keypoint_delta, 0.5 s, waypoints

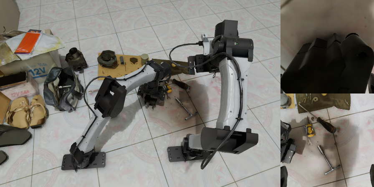R 249 517 454, -3 87 49, 100 -1 7, 98. L 56 793 470, -1 100 -2, 96 1 -27, 98. Camera 835, -1 84 54, 100 1 0

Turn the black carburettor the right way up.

R500500500 L500500500459500511541501489
